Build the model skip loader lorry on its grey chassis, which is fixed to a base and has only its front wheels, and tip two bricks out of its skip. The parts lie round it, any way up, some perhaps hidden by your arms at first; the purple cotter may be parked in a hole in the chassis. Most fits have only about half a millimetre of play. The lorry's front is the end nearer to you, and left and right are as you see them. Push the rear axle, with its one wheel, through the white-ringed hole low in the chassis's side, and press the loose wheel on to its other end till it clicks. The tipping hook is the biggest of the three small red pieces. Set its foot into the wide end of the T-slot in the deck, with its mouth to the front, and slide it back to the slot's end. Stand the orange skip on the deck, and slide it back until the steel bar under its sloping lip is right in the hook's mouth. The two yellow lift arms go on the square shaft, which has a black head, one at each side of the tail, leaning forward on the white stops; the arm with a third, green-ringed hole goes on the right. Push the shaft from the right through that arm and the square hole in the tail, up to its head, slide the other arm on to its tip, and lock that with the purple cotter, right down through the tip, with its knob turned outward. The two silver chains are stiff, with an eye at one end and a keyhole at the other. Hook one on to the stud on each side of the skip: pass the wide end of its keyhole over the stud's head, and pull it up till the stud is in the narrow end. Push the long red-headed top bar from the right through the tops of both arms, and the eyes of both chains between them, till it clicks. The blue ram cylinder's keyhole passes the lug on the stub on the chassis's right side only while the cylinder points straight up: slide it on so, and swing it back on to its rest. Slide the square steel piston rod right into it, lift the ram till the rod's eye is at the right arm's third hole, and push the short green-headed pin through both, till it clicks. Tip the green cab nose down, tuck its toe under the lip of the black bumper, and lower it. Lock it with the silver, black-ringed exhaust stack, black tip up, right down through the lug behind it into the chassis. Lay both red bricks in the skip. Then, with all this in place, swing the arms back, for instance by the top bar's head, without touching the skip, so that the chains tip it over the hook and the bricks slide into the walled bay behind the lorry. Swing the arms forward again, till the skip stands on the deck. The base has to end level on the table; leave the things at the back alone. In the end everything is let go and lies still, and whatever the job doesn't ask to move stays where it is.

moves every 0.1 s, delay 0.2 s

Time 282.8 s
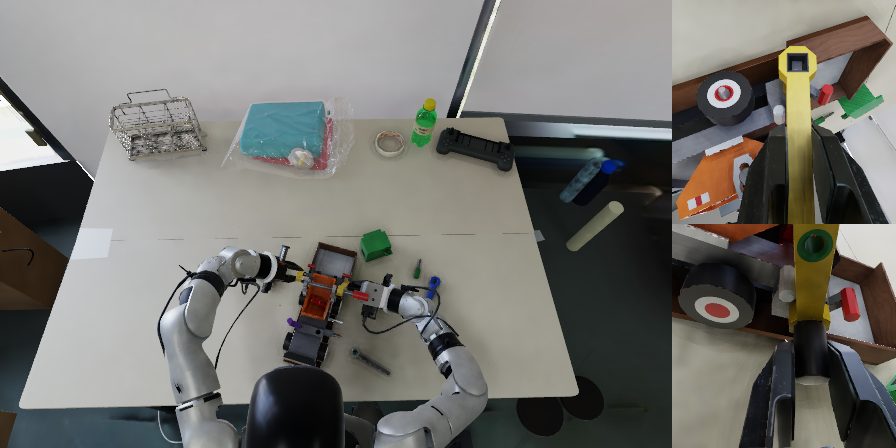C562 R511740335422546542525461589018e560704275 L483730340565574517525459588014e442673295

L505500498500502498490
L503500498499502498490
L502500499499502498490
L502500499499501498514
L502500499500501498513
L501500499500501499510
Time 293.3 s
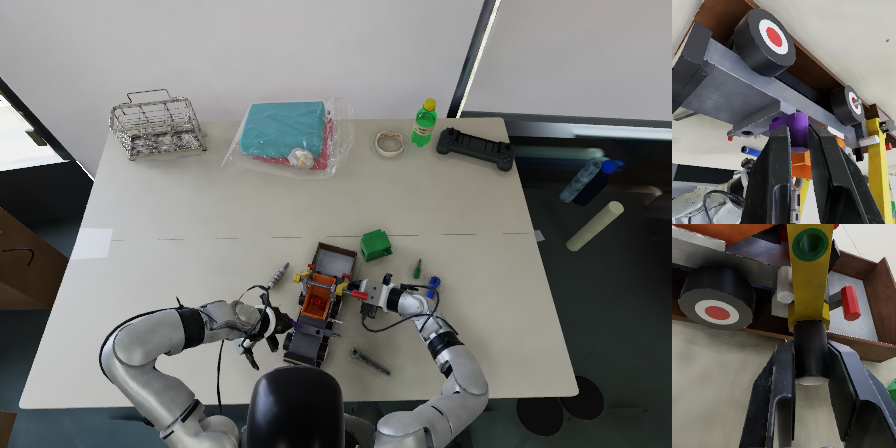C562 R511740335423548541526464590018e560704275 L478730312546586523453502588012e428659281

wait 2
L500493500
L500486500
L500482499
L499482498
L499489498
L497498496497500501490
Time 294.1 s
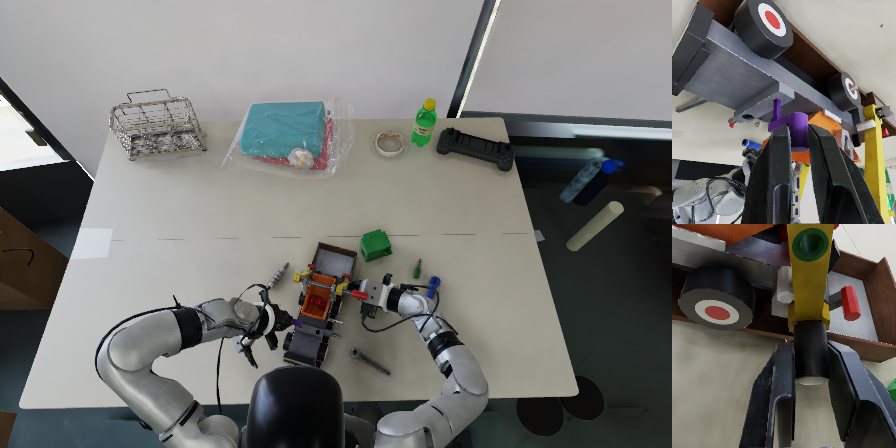C562 R511740335423548541526464590018e560704275 L478725313547585524453500589011e428657280

L498503495496500502490
L498503496
L498502498
L497502498
L498502498
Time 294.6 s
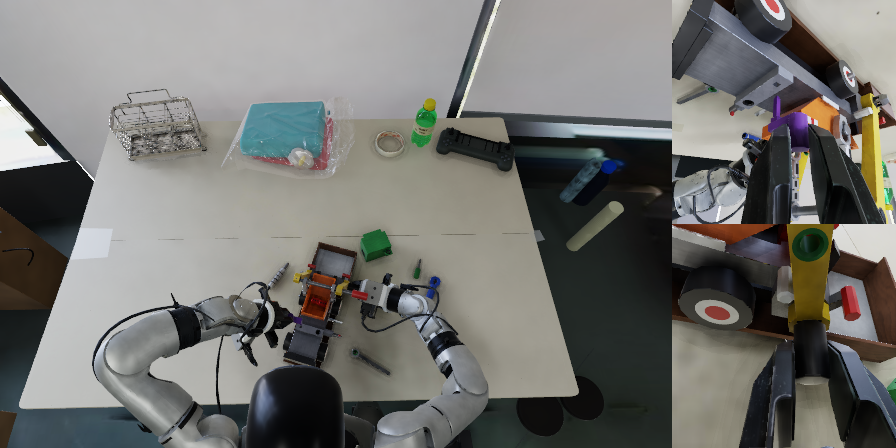C562 R511740335423548541526464590018e560704275 L478722312547585524453501588011e428655279

L499501499
hold
hold
hold
L495495502501500499490
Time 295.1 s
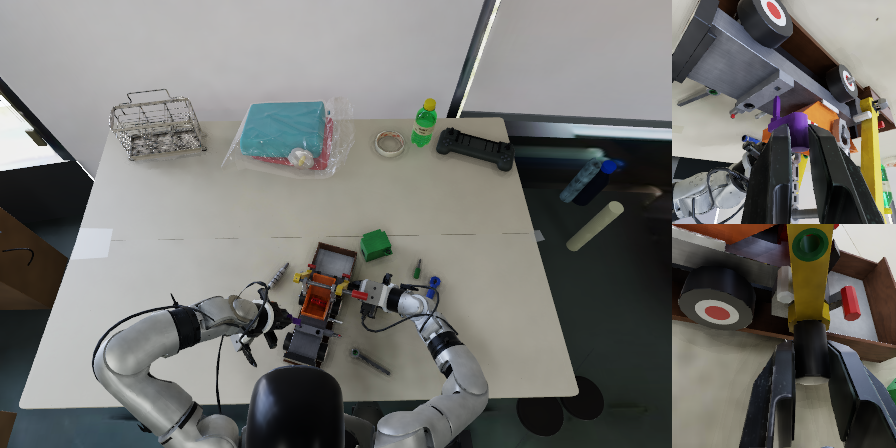C562 R511740335423548541526464590018e560704275 L478723312546586523453501588011e427655278

L490490504
L477493514505500499490
L467501522508500500490
L467506537514500498490
L472508547518501497490
L494507554520501497490
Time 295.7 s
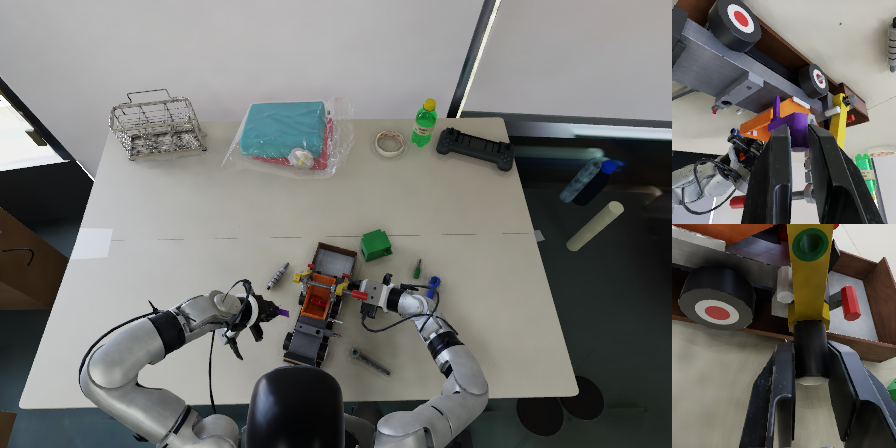C562 R511740335423548541526464590018e560704275 L469721317548583529451498587011e423657275

L513505556521501496490
L530502545518501496490
L534499537515500496490
L528503524509499497490
L519509517505498498490
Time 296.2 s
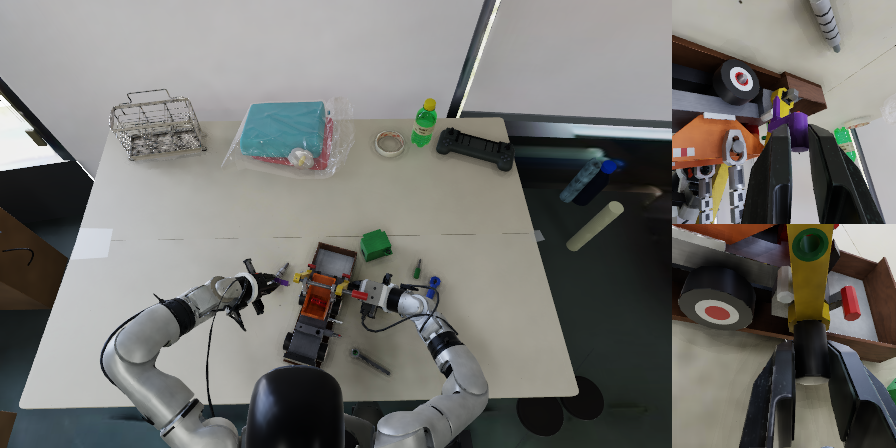C562 R511740335423548541526464590018e560704275 L471727336551573546453480586011e426665283

L508504511503498498490
L504498507503499499490
L502495504
L501496503
L501497502
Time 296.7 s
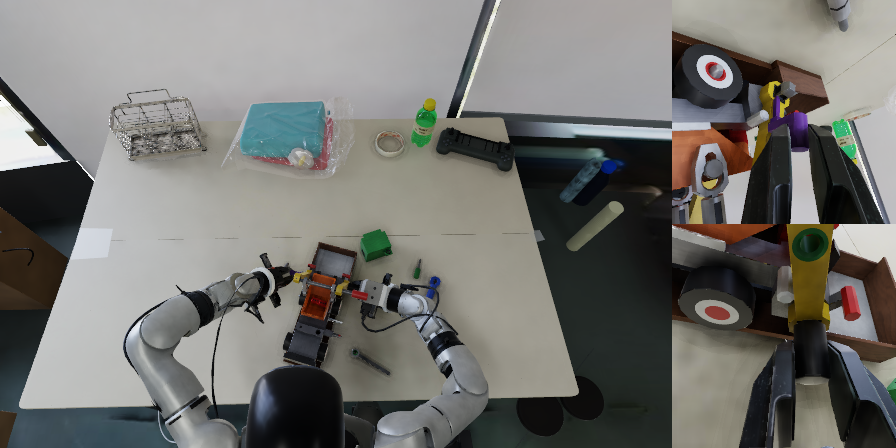C562 R511740335423548541526464590018e560704275 L477730341552570550452476584011e431668288

L501497502
L501497502
L501498501
L500498501
hold
hold
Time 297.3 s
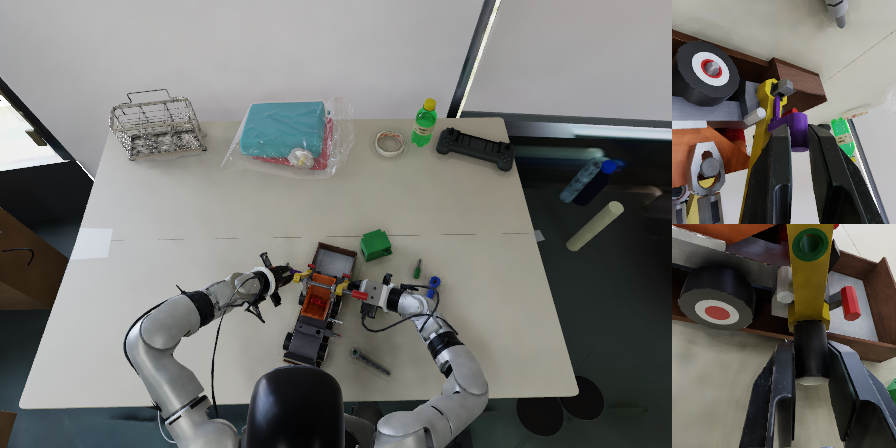C562 R511740335423548541526464590018e560704275 L477730342552569550451475584011e431668288

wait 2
L500501500
L500502501500500499490
L500504501
L500506501
L500507501
L500507501
L501507501
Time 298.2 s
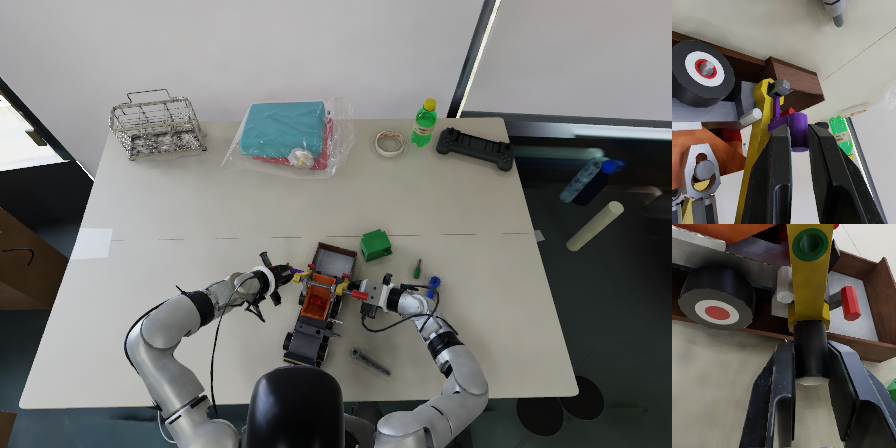C562 R511740335423548541526464590018e560704275 L477730342552568551451475583011e431669289

L501508501
L500506501
L499503500
L500502499
L500502499
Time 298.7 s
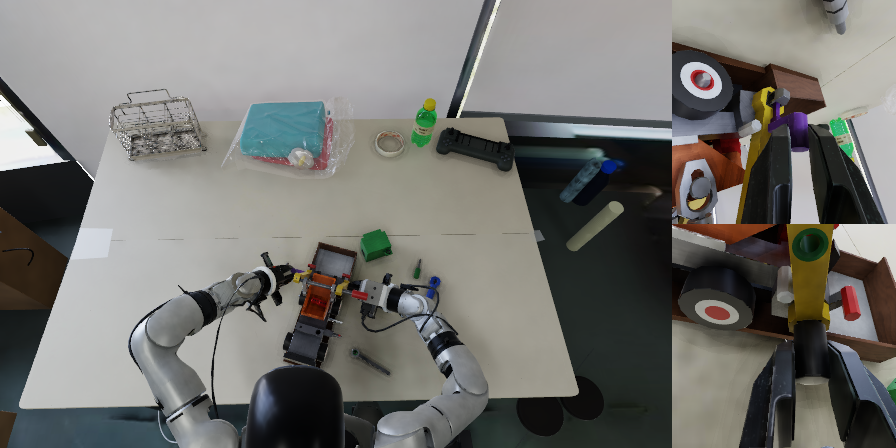C562 R511740335423548541526464590018e560704275 L478732343552568551451475583011e432671289

L500502499
L500502499
L500502499
L500502500
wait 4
L499503500
L500504501500501499490
L500505501
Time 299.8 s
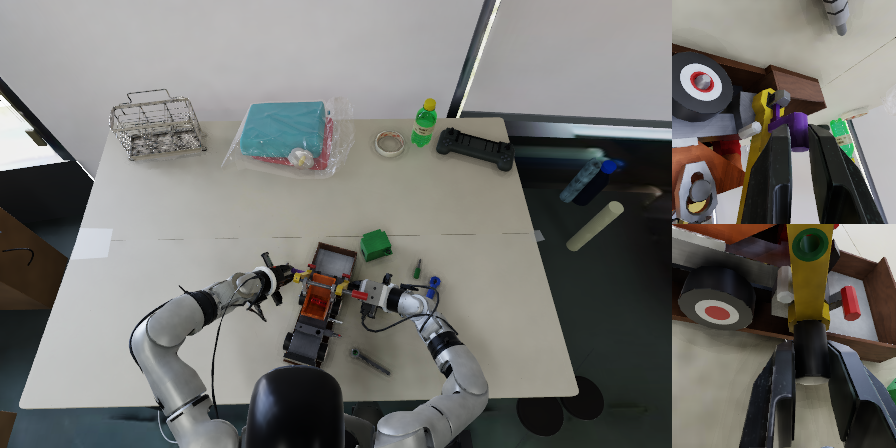C562 R511740335423548541526464590018e560704275 L478732343552568551451475583011e432671290

L499505502
L500507501
L500508502501500500490
L500506501
L500503500
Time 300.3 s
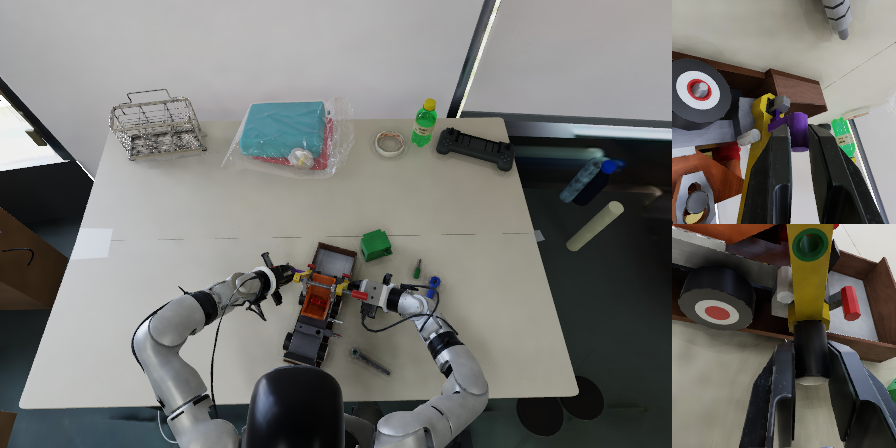C562 R511740335423548541526464590018e560704275 L478734344554567551452475584011e432673290

hold
hold
R499501499499500501514 L499501499500500500514
R499501499499500501512 L499501499500500500513
R500500499499500501510 L500501499499500500510
R503498501
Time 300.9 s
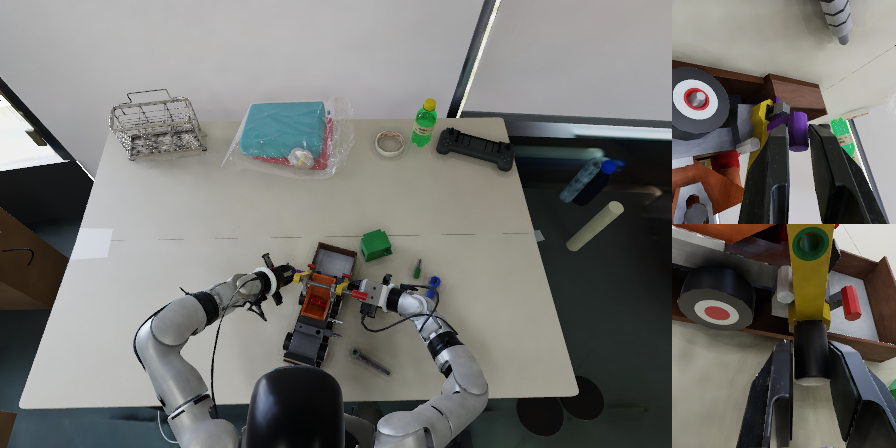C562 R510741335423548541526465590024e560704275 L478735344554567551452475584018e433674290

R503498501
R502499501
R510493495 L493492495
R518488491 L487484489
R530480485499499502500 L490479483490502487500
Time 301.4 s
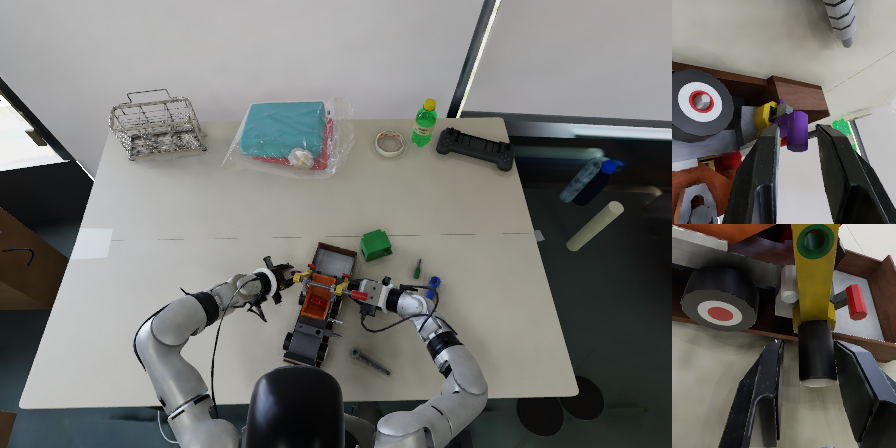C562 R511741335423548541526466590030e560703275 L477735344554567551452475584023e432674290

R536476483497498505500 L496479481480504474500
R540463480492498510500 L502477486474503464491
R539454478488498515500 L505473491473503461491
R519444475484498519500 L504472493472502459494
R498439474482497522500 L502470494471502458500
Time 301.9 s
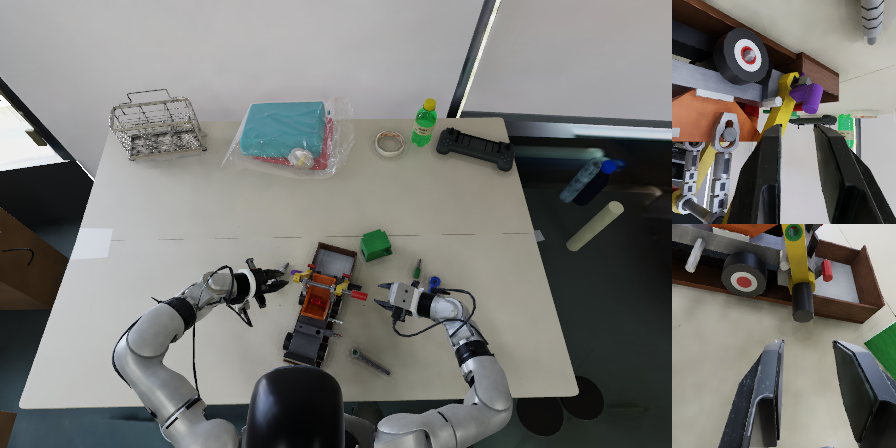C562 R527731328420547536526474593030e567696268 L474728337573558535451510587017e426673285

R478451477484497518500 L502468493469502455500
R471465483488498515500 L501466493466501452500
R472479489492499509500 L499466495467500454500
R476486493494500506500 L497467496469500457500
R486493497496501503500 L502474499479500469500
